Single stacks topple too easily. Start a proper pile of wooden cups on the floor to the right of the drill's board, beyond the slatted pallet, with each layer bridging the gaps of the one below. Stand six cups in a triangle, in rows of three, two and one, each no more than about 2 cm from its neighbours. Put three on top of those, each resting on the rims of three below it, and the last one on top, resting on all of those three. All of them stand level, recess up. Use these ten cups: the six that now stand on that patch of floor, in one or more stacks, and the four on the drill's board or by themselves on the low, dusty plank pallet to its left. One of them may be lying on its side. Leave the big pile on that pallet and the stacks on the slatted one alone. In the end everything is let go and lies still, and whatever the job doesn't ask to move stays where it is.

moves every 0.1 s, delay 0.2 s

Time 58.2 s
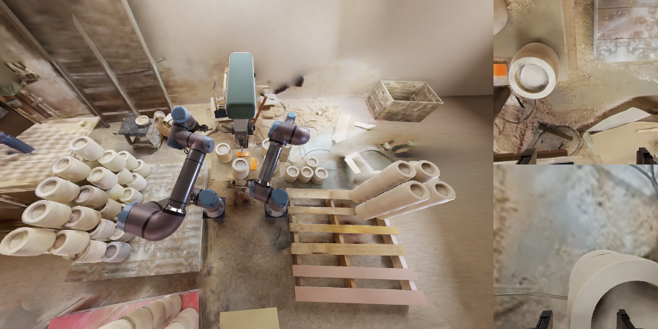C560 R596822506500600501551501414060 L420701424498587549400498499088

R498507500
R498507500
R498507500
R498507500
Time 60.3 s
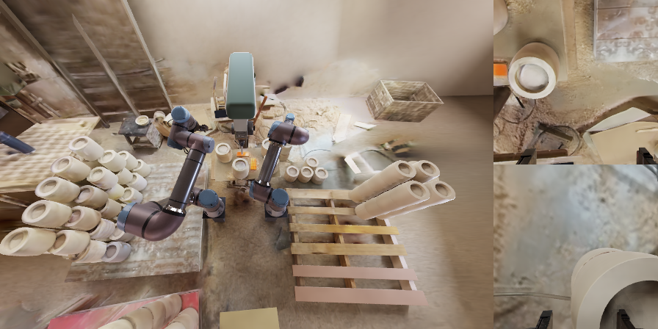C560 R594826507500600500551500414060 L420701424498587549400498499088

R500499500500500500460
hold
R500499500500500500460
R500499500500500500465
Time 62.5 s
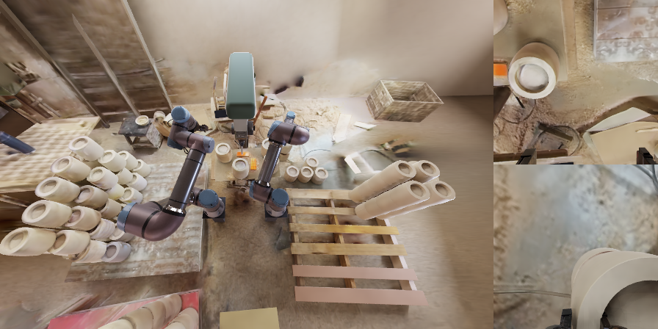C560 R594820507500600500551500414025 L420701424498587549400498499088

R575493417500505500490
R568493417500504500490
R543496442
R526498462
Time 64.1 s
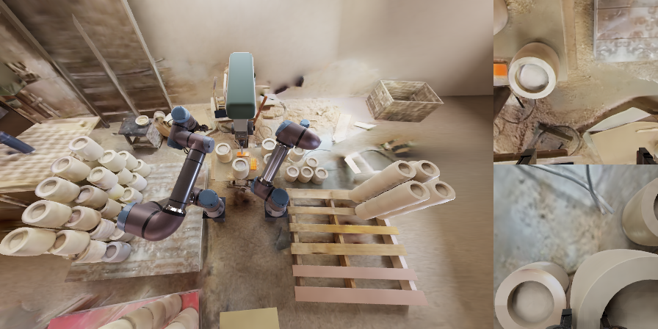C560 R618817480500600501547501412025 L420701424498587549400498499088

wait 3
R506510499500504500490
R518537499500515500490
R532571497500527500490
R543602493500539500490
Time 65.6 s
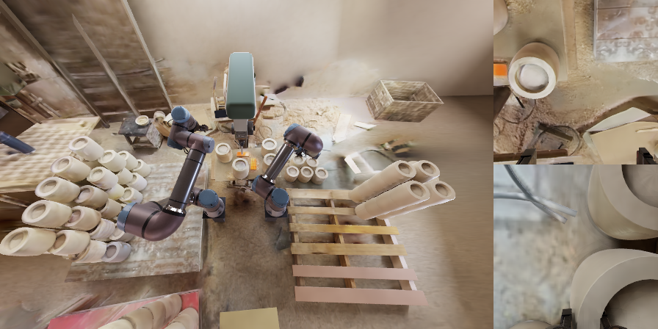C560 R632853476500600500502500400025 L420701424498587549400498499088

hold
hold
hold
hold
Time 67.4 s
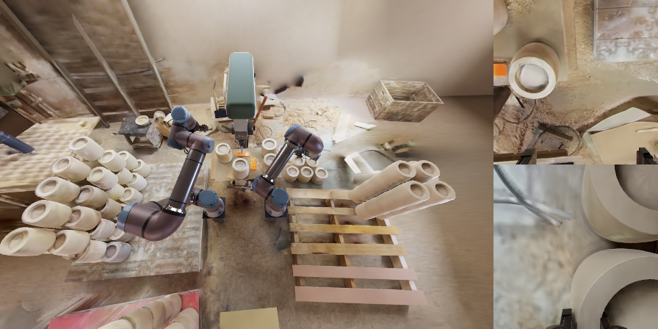C560 R634856475500600500500500400025 L420701424498587549400498499088

R500503496
R500503497
R500502497
R500502498
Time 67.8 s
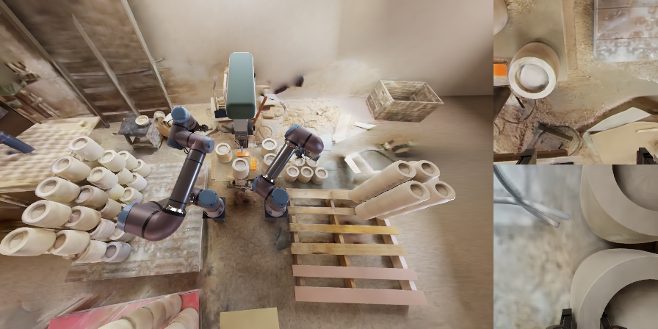C560 R634856474500600500500500400025 L420701424498587549400498499088

R499501498
hold
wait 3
R500500500500500500535
R501500501500500500535
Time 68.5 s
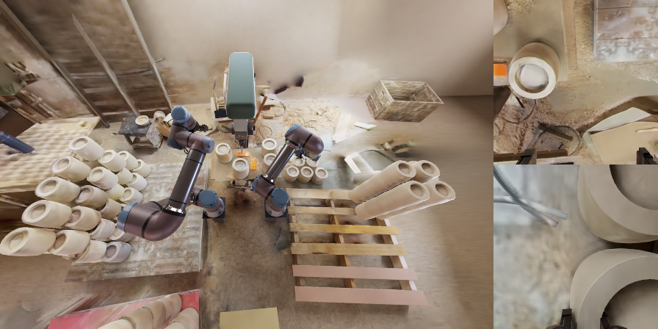C560 R634857473500600500500500400025 L420701424498587549400498499088

R501499501500500499535
R501499501500500499535
R501493501500500500533
R500487501500500500516
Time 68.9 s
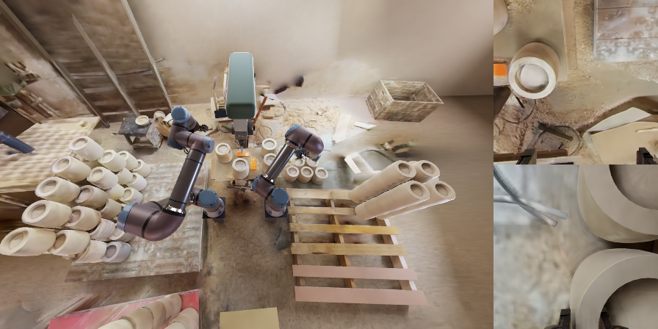C560 R634857473500600500500500400036 L420701424498587549400498499088

R499482501
R500477501
R499476500
R499479500
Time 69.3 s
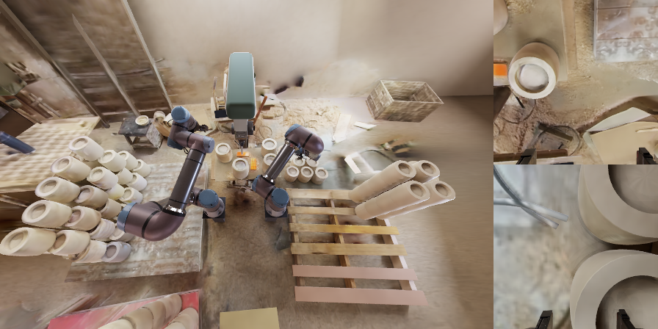C560 R634855474500600500500500400060 L420701424498587549400498499088

R499485500
R499490500
R499494500
R499497500
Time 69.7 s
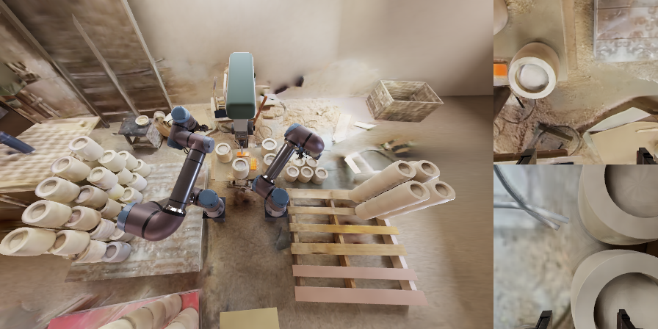C560 R634850474500600500500500400060 L420701424498587549400498499088

R499498500
hold
hold
hold
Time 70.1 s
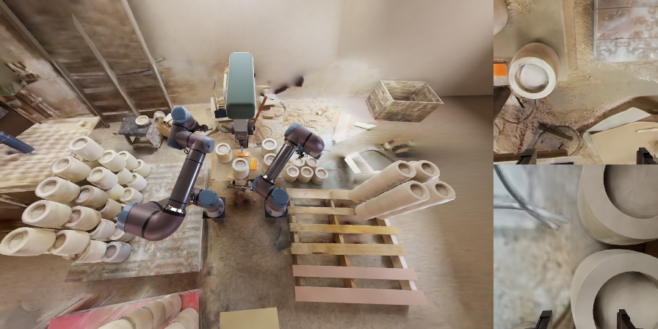C560 R634849474500600500500500400060 L420701424498587549400498499088

hold
R479501522
R430501567
R375501607
R383502597
R407502573
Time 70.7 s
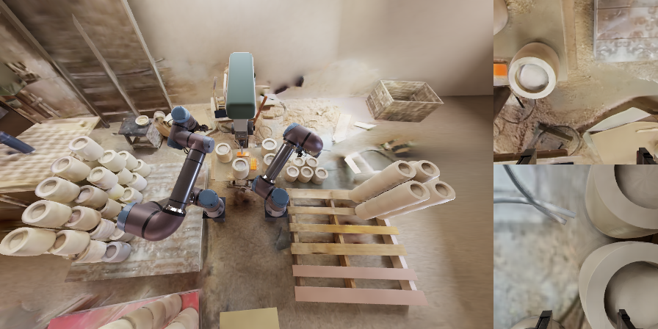C560 R629848480500600500500500400060 L420701424498587549400498499088

R415502558
R443502537
R460502524
R477502514
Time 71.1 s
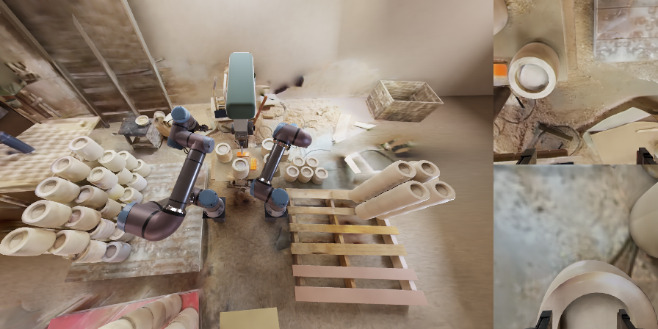C560 R604848500500600500500500400060 L420701424498587549400498499088

R488502506
R495502503
R498502501
R499502500
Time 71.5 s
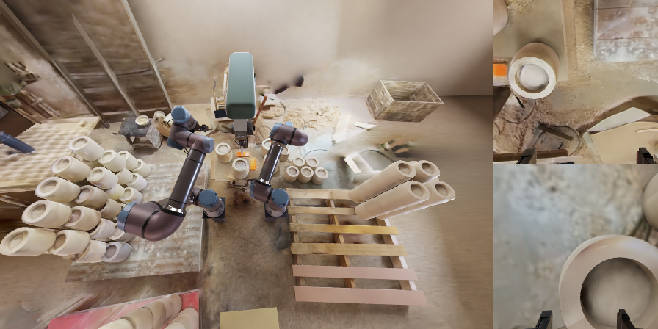C560 R596848505500600500500500400060 L420701424498587549400498499088

hold
hold
hold
hold
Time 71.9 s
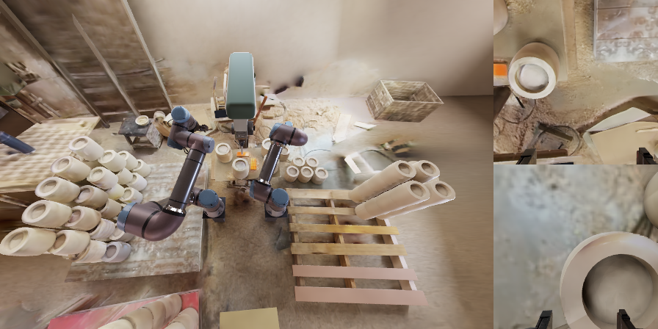C560 R595849505500600500500500400060 L420701424498587549400498499088

hold
R503503501
R505507503
R506510504
R506511505
R506511505
R506510504
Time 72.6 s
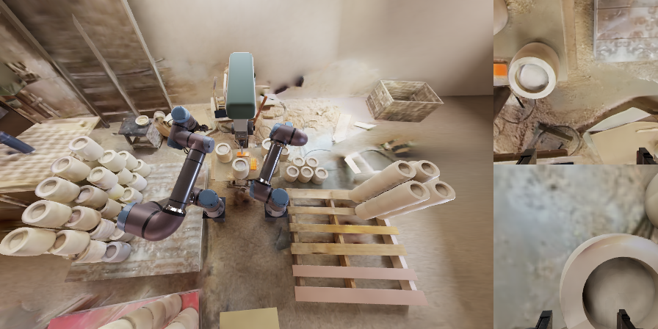C560 R596850505500600500500500400060 L420701424498587549400498499088

R505509504
R505508504
R504507504
R504507503
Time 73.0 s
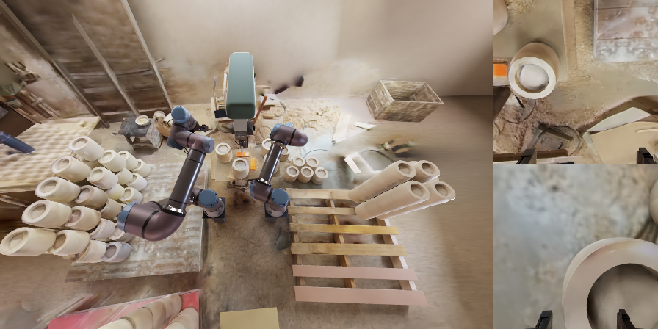C560 R598853506500600500500500400060 L420701424498587549400498499088

R504506503
R503506503
R503505503
R503504502
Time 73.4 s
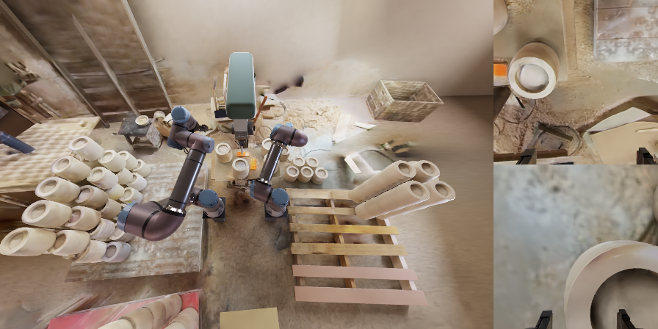C560 R598854507500600500500500400060 L420701424498587549400498499088

R503504502
R502503502
R502503502
R502503502
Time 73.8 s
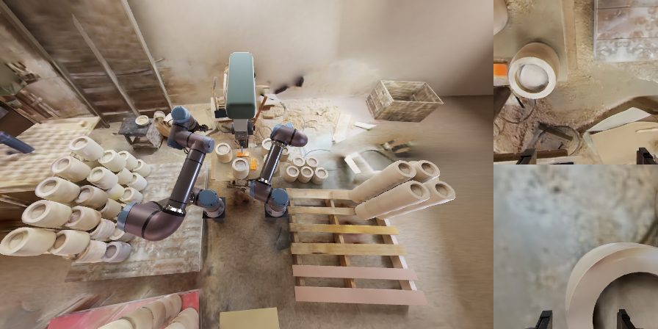C560 R599856507500600500500500400060 L420701424498587549400498499088

R502503502
R502503502
R502504502
R502504502
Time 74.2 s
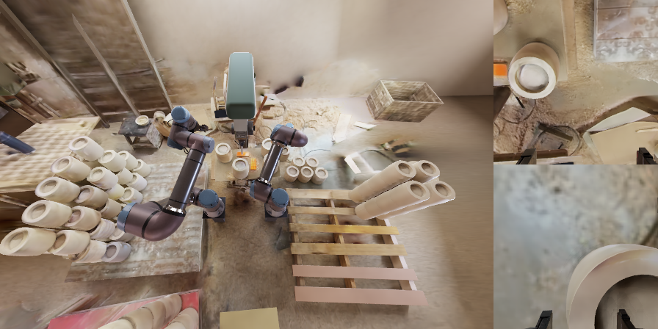C560 R600856508500600500500500400060 L420701424498587549400498499088

R502504502
R502503502
R502502502
R501501501
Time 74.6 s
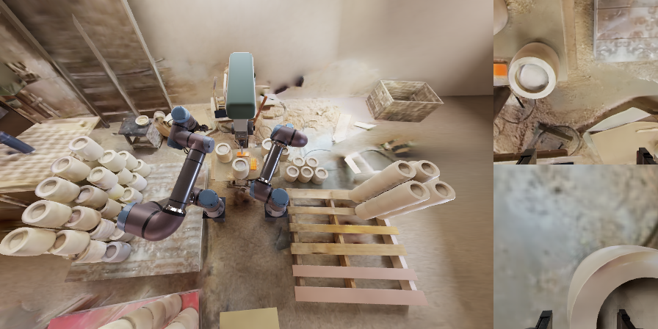C560 R600857508500600500500500400060 L420701424498587549400498499088

hold
hold
hold
R501500501500500500460
R501500501500500500460
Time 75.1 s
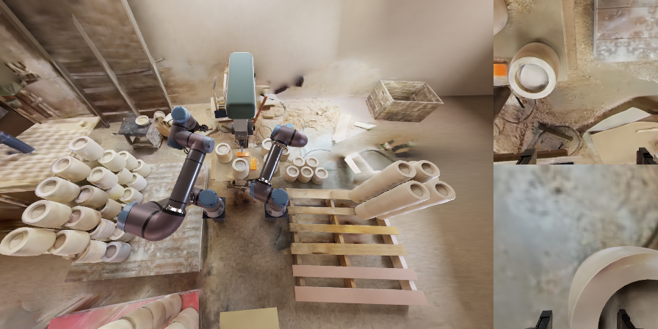C560 R600858508500600500500500400060 L420701424498587549400498499088

R500500501500500500460
R500499500
R500499499500500500460
R500499499500500500465
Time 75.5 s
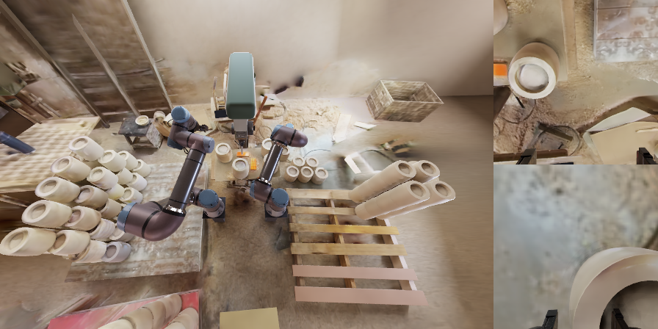C560 R600858509500600500500500400043 L420701424498587549400498499088

R500493499500500500472
R499487499500500500472
R499482499500500500472
R500481501
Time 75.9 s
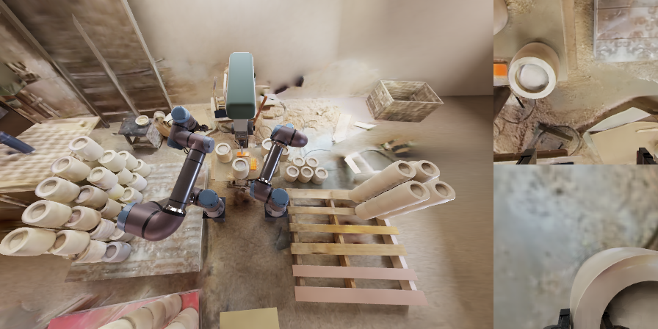C560 R600858508500600500500500400028 L420701424498587549400498499088

R500483502
R500488501
R500492501
R500494501
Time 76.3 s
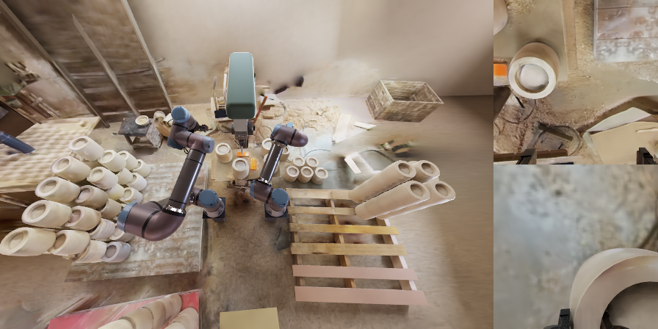C560 R600855508500600500500500400028 L420701424498587549400498499088

R500495501
R500496501
R500496501
R500497501
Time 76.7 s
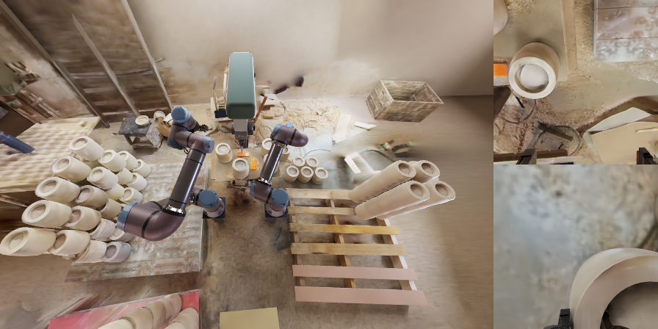C560 R600854508500600500500500400028 L420701424498587549400498499088

hold
hold
hold
hold
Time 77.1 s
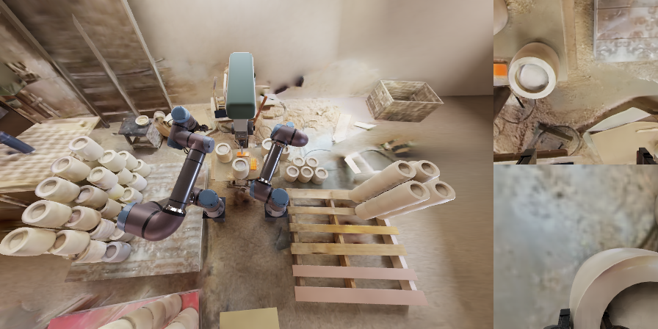C560 R600853508500600500500500400028 L420701424498587549400498499088

hold
R520499506
R563494518500503500490
R607489526500506500490
R598492522500506500490
R596491518500506500490
R566494510500504500490
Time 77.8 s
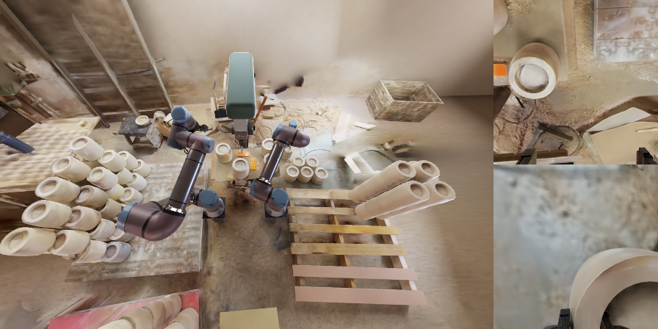C560 R612851512500600500498500400028 L420701424498587549400498499088

R542497505
R524499502
R512501500
R506502500
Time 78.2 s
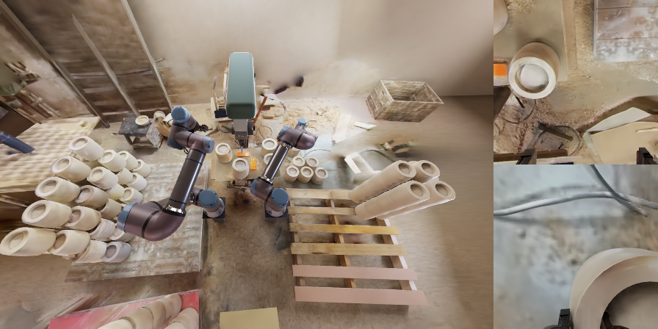C560 R630849515500600501494501400028 L420701424498587549400498499088

R503503499
R501503499
R500502499
hold
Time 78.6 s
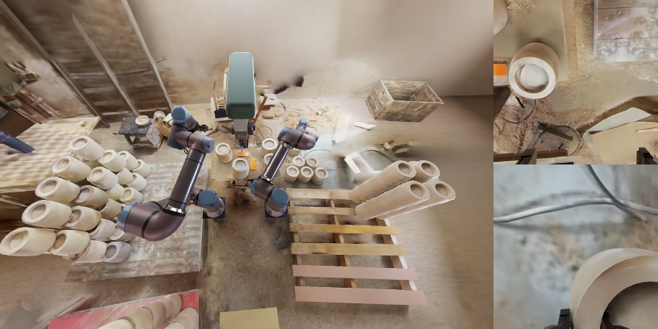C560 R632849516500600500494500400028 L420701424498587549400498499088

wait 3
R526505493500506500490
R576515476500517500490
R601520466499522500490
R591517470499520500490
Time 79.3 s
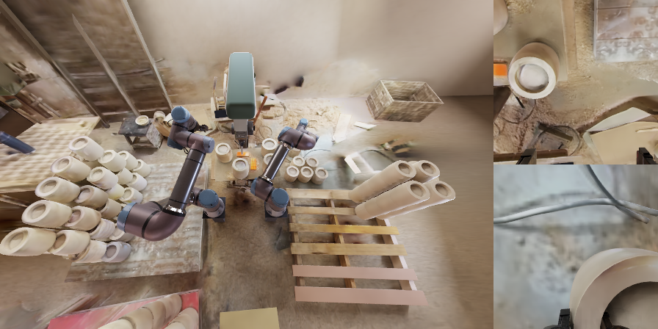C560 R634849515500600500493500400028 L420701424498587549400498499088

R565512477499514500490
R538507486500508500490
R519503493500504500490
R509502497
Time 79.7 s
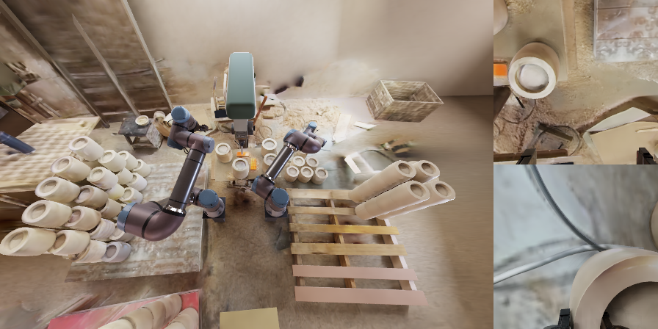C560 R654853508500600500477500403028 L420701424498587549400498499088

R504501499
R502500500
hold
hold
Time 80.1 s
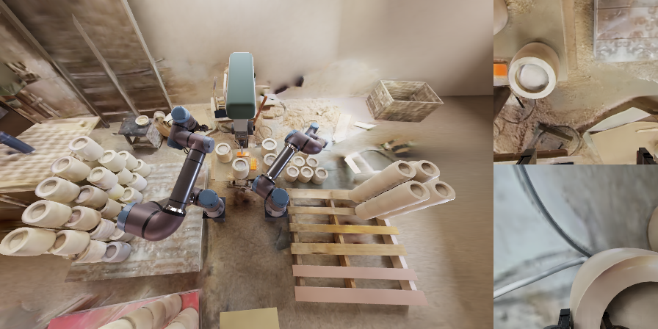C560 R658854507500600500475500403028 L420701424498587549400498499088

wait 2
R499501499
R499502498
R499502497
R499503496
R500503496
R500502497
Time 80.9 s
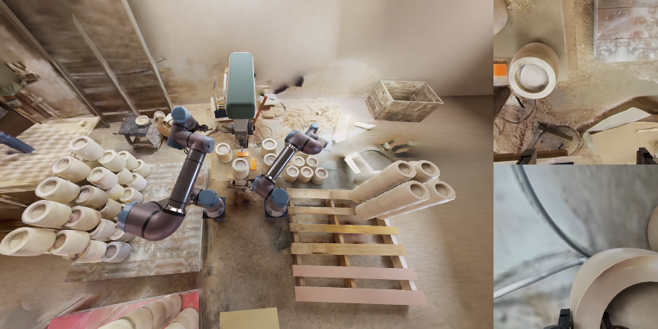C560 R658855506500600500475500403028 L420701424498587549400498499088

R501501497
R501501497
R501501497
R501500497
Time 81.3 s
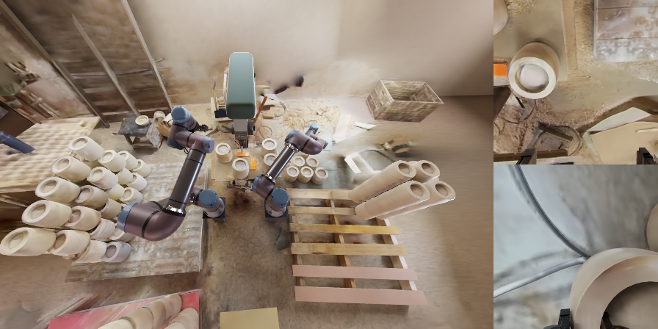C560 R657856505500600499475499403028 L420701424498587549400498499088

R501500497
R501500497
R501500498
R501499498
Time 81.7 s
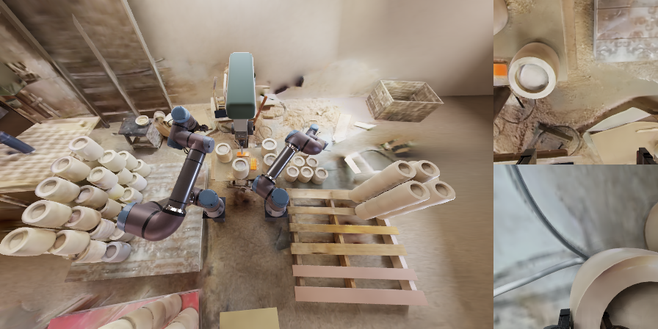C560 R657857504500600499475499403028 L420701424498587549400498499088

R501499499
R501498499
R501497500
R501497500
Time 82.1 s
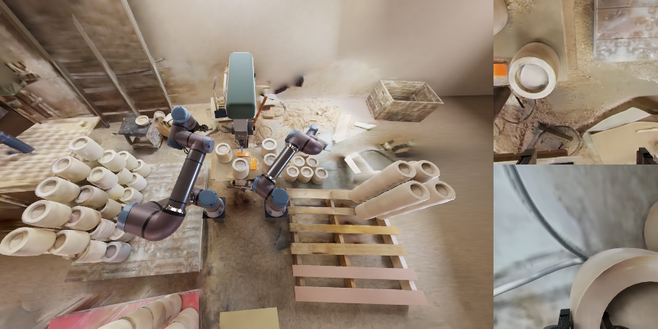C560 R657857504500600499475499403028 L420701424498587549400498499088

R502497500
R501498500
hold
hold
hold
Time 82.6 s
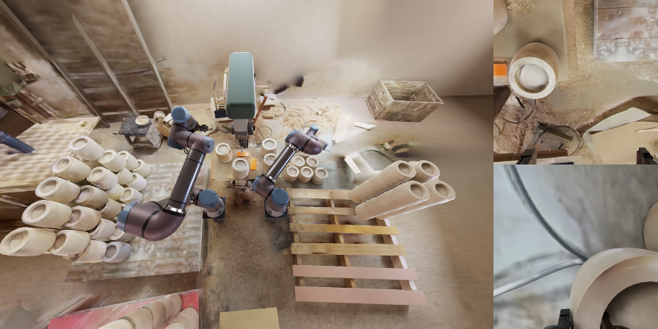C560 R658857504500600500475500403028 L420701424498587549400498499088

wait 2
R500500500500500500532
R500500500500500500532
R500500500500500500532
R500500500500500500532
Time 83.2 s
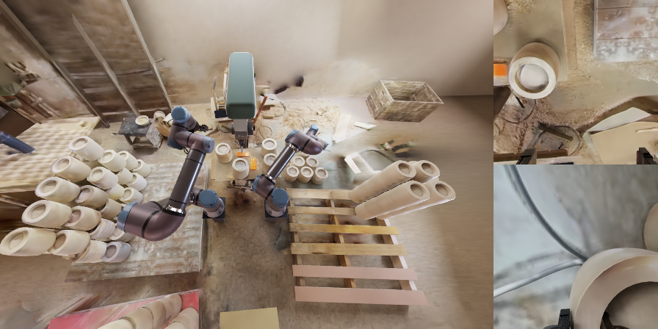C560 R658857504500600500475500403028 L420701424498587549400498499088

R500494500500500500530
R500489500500500500513
R500483500
R499480499
